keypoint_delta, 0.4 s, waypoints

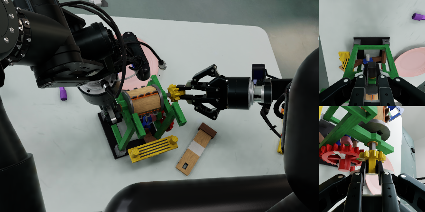R 249 697 427, -84 51 18, -29 -70 65, 22. L 77 686 353, 28 95 12, -40 0 92, 16. Camera 857, 23 85 47, 96 -27 0

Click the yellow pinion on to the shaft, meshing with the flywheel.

R491500496496490508504510489 L500500500507500485494500515
